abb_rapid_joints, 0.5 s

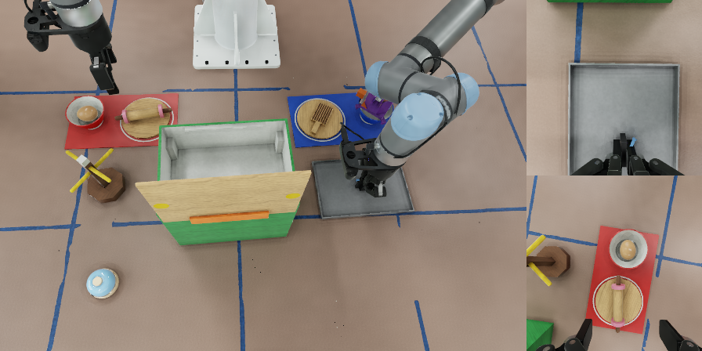R joints 27 -82 130 -96 108 150, 294 -282 173, 0 0 -100, -99 -16 0, 87. L joints -43 -116 -84 -108 -118 30, 522 316 19, 0 0 -100, -100 -4 0, 9. Camera 844 2 810, -41 7 -91, 6 100 4
T_ROB_R: MoveAbsJ [27.1,-81.8,130.5,-96.5,107.8,150.5], vmax, fine, tool0;
T_ROB_R: g_MoveTo 87.2;
T_ROB_L: MoveAbsJ [-43.4,-116.4,-83.9,-107.8,-117.9,30.0], vmax, fine, tool0;
T_ROB_L: g_MoveTo 9.1;

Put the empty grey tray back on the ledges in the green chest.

T_ROB_R: g_MoveTo 87.6;
T_ROB_L: MoveAbsJ [-46.9,-115.7,-94.6,-96.2,-120.0,33.1], vmax, fine, tool0;
T_ROB_L: g_MoveTo 0.1;
